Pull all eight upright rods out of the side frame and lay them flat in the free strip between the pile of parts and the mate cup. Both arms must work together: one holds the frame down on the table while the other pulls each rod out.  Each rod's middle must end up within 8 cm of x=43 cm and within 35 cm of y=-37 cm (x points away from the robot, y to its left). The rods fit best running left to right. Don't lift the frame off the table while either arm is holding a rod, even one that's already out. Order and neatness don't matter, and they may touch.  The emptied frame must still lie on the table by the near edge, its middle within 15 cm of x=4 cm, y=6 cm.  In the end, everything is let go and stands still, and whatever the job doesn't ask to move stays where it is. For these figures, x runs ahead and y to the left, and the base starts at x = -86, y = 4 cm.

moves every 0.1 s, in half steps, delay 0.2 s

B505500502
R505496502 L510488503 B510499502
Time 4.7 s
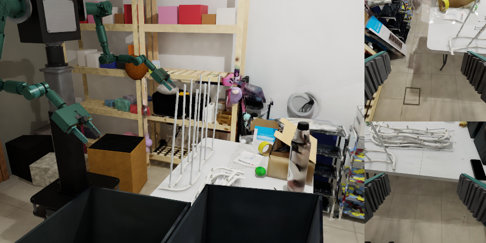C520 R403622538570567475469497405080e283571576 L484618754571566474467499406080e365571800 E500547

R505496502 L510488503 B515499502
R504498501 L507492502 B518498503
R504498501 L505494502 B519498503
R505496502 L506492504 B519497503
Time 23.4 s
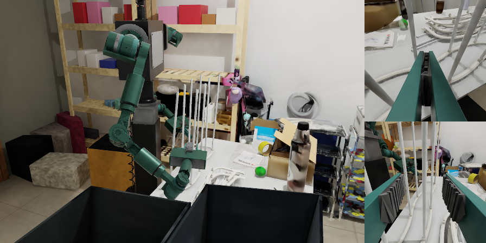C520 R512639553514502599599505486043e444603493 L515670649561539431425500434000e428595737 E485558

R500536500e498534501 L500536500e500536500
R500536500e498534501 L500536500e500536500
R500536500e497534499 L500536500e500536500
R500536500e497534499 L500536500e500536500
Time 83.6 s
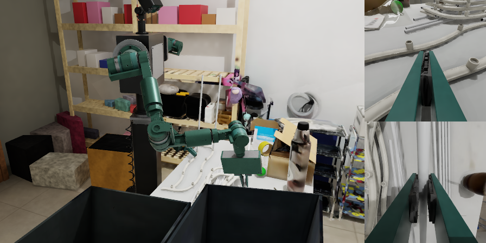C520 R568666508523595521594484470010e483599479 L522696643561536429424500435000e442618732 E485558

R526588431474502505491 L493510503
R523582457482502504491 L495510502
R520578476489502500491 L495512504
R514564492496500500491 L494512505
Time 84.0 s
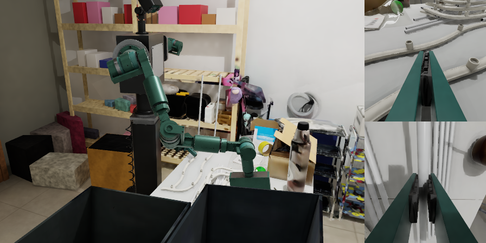C520 R573683492520598500594481473010e490600485 L522696643561535429424500435000e442618732 E485558

R510552498 L493510503
R507526501498500501514 L495510502
R503506501498500501511 L495510504
R500500500500500500506 L494512505
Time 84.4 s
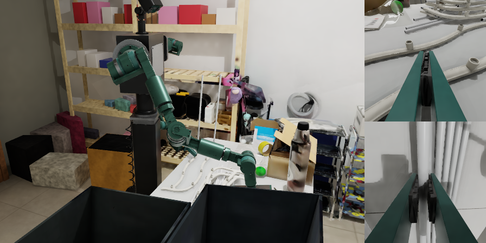C520 R576698489518598495595481474012e496602494 L522696643561535429424500434000e442618732 E485558

L493512503
L495510502
L495510502
L495512504
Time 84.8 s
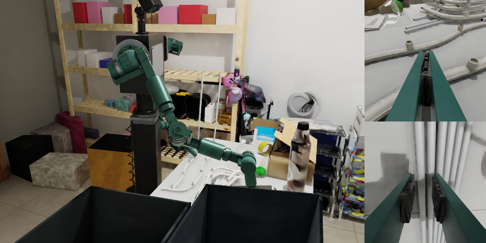C520 R576698489518598495595481474020e496602494 L522696643561535429424500435000e442618732 E485558

L495510504
L495510504
L493510503
L493510503
L495512504
L495512504
L493510503
R496476502505500498500 L493510503
R491452504510500498500 L495510504
R481418511519500498500 L495510504
R474390525529498496500 L494512505
R472392556532498494507 L495512502
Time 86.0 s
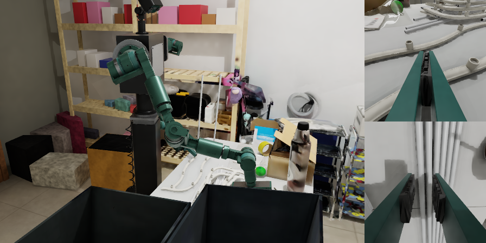C520 R576691491520598501594481473020e493601490 L522696643561536429424500434000e442618732 E485558

R474406584535498495507 L495510502
R476432609535496495506 L494510505
R476452622533496496500 L495510504
R478458628532498494505 L495510502
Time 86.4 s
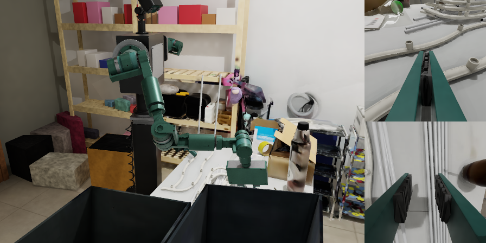C520 R571669505524594525594485470028e484599480 L522696643561535429424500435000e442618732 E485558

R480460632532498494500 L493512503
R480462632533496496500 L494512505
R480462632533496496500 L495510504
R480462632532498494505 L495510502
